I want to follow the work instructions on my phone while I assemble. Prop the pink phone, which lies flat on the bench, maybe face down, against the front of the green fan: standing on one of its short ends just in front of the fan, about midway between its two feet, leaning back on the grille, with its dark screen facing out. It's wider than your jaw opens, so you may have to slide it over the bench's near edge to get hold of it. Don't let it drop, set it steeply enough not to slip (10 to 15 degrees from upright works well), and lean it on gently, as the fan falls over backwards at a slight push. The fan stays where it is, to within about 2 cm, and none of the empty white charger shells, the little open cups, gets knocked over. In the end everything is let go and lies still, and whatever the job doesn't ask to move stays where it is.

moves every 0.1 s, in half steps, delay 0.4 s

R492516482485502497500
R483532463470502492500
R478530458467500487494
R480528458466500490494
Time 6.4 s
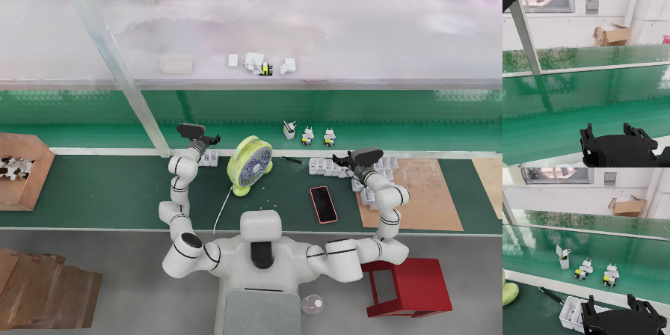C562 R590749397479559578596500527062e615743306 L454752421512562578599499485062e432746334

R480528458466500490492
R482530457466502490495
R480530458466500490494e507440533
R479530459467502491500e506438531
R484526461469502490494
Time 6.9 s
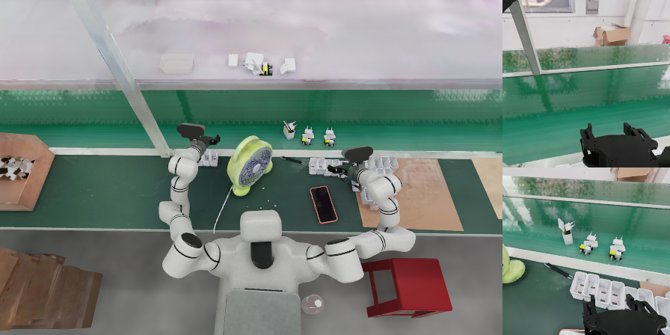C562 R585759386485581556597502523056e618733314 L454752421512562578599499485062e432746334

R481528460466500490500
R487516478481500495500e498462520
R486512480484500496500e502460511
R494516474480504493500
R487516478481502495500
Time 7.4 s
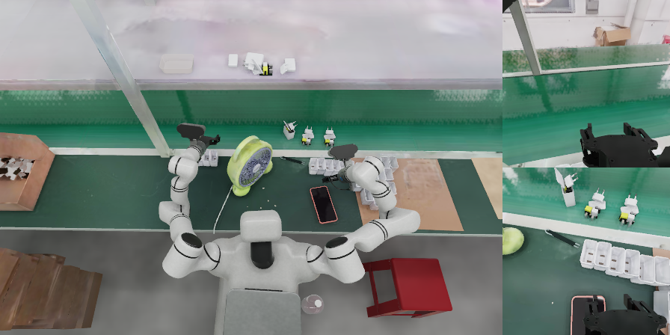C562 R580768374494596528598501520047e617722323 L454752421512562578599499485062e432746334

R490510487487500498500
R490508487490498499493e502468503
R492510486489500497493e504462502
R497504490492502498500
R493504492492500498500
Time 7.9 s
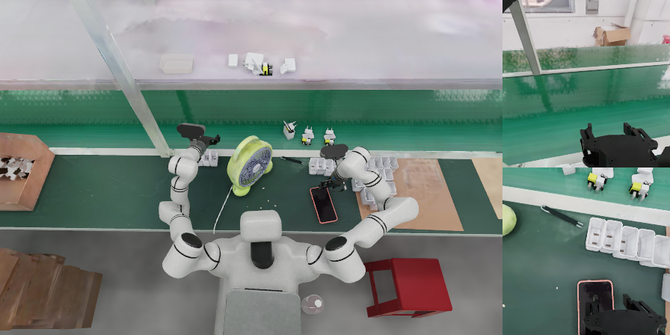C562 R578772369497599513598500519047e614715328 L454752421512562578599499485062e432746334

R494508490492500498500
R492508491492500498500e497480506
R494508490490500499500e496476505
R496500498
hold
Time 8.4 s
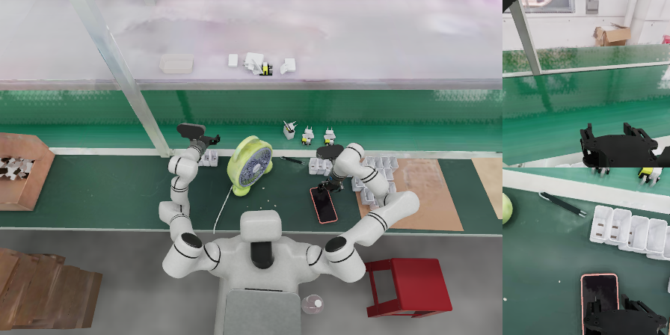C562 R576775366499600505598500519041e614711330 L454752421512562578599499485062e432746334

hold
hold
hold
R491504528
R482510557
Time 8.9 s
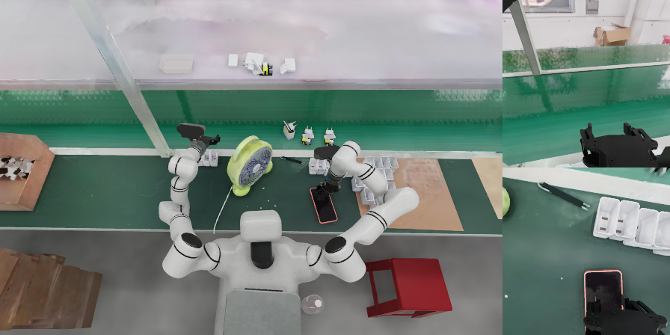C562 R575776364500600500598500519041e612709332 L454752421512562578599499485062e432746334

R482508548
R481510546
R480514558
R482510541
R489520520
R493534516
R496534505
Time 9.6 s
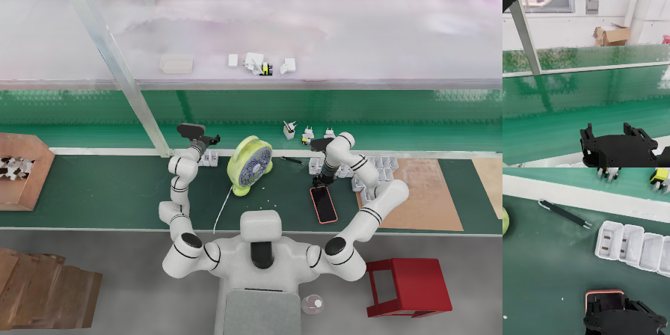C562 R572778377500600500598500519041e606710337 L454752421512562578599499485062e432746334

R499528491
R506516478
R506508471
R510500457
R513500444
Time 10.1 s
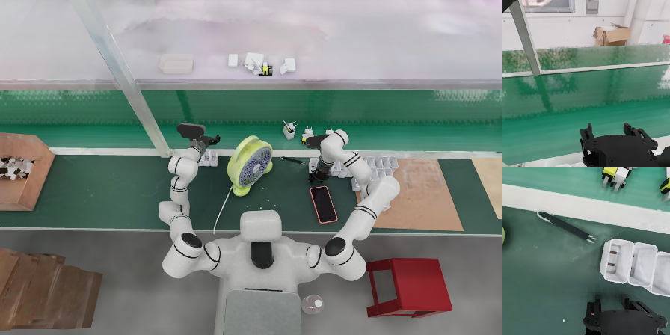C562 R570784381500600501598500519041e603712340 L454752421512562578599499485062e432746334

R517502437
R518502439
R518502439
R518502439
R513502455
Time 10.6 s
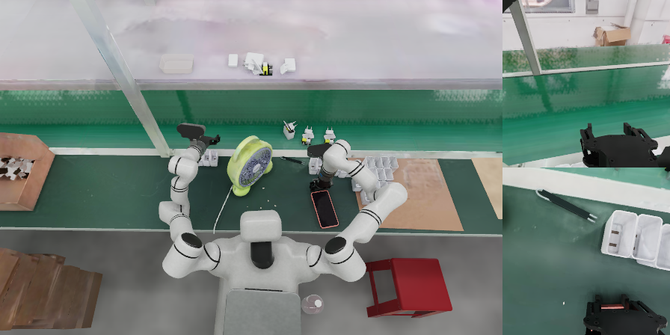C562 R572785369500600501598500519041e609714334 L454752421512562578599499485062e432746334

R510500473
R504474491501506506500
R502448499505512513500
R514450487511518519500
R523462468513522522500
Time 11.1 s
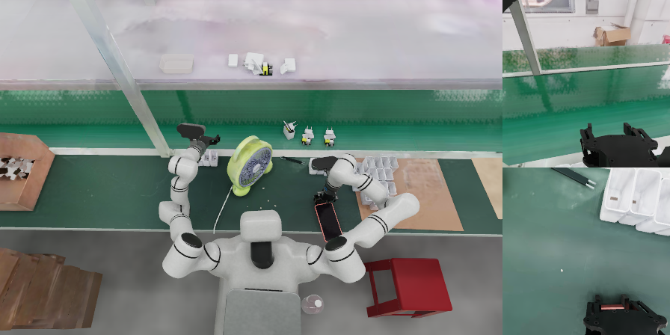C562 R574785357500600501598500519041e617714325 L454752421512562578599499485062e432746334

R529472455510524524500
R528476453511524526500
R526484450510524524500
R526490445510524524500
R519492445509524527500
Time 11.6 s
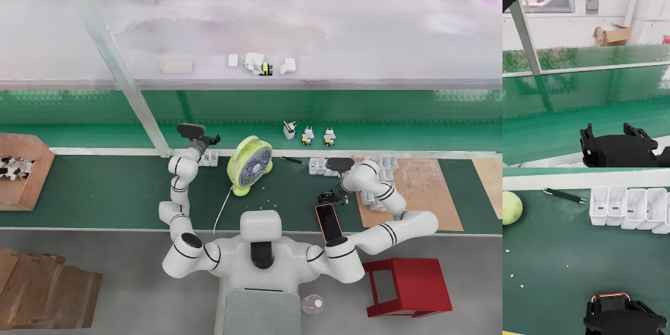C562 R575774354483598511598516507041e624712311 L454752421512562578599499485062e432746334

R518498443507526528500
R516502444510526529500
R513502444510526529500
R509504444511526531500
R509504448513528530500
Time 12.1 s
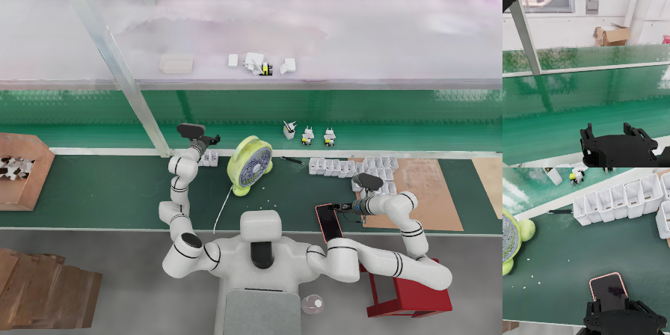C562 R581768343465590527592538492041e626720279 L454752421512562578599499485062e432746334

R509506448511528531500
R508504449513526530500
R508506449513528530500
R506508450513528530500
R506510455513526530500e417512460
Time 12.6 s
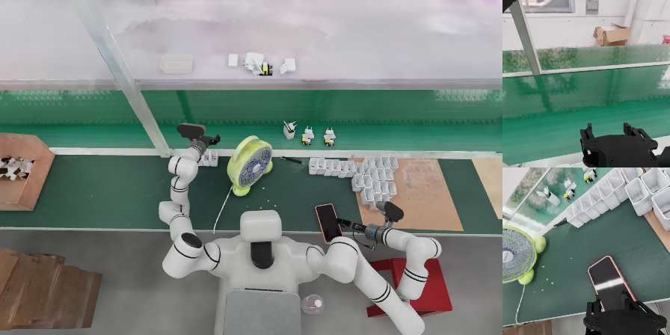C562 R584768328451574547575563480041e607736251 L454752421512562578599499485062e432746334

R505512458513526530500e425504467
R507518461512528528500
R505520465513526530500
R503526473513524530500
R501532478513524527500e457504493
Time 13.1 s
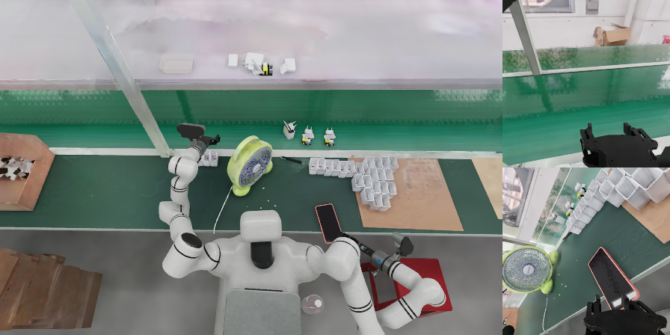C562 R586770316447554566553581476041e587743240 L454752421512562578599499485062e432746334

R497532488512524525500e463498492
R502528492509522523500
R500522496508516518500
R497520499506512515500
R496518500505510513500e494494494
